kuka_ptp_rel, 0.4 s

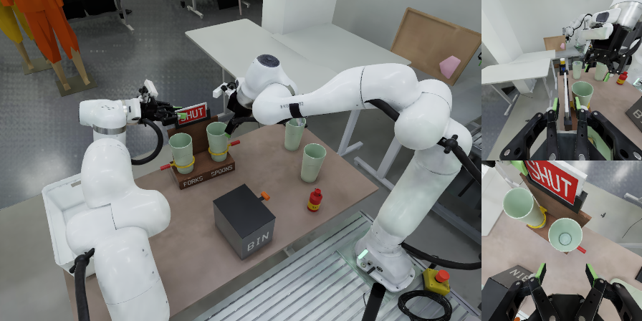R joints 14 0 12 -114 2 136 -3, 579 -119 238, 30 18 -94, 50 -87 0, 83. L joints -7 43 -6 -60 -69 100 102, 719 31 290, -9 -95 -31, -100 10 0, 34. Camera -182 337 982, 59 -38 -72, -54 -84 1

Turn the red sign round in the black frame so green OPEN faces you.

L: PTP_REL {A1 0.09, A2 0.00, A3 -0.12, A4 -0.07, A5 -0.02, A6 -0.04, A7 0.11}
L: GRIP(0.2)
